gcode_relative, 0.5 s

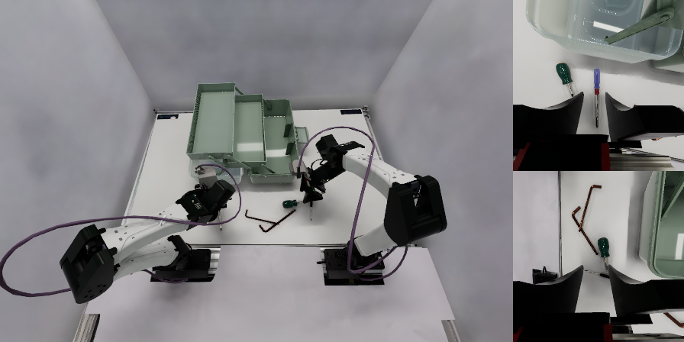R 212 -136 110, -19 67 -72, 98 6 -20, 50. L 214 202 83, 73 15 -67, 19 -98 -1, 44. Camera -119 23 854, 51 2 -86, 0 -100 -2

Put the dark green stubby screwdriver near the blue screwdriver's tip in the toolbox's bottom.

T1 G91 G1 X2.1 Y9.3 Z-8.7 A-0.4 B0.2 C3.1 S50.1
T2 G91 G1 X0.4 Y0.1 Z0.4 A-0.1 B-0.3 C0.4 S44.1
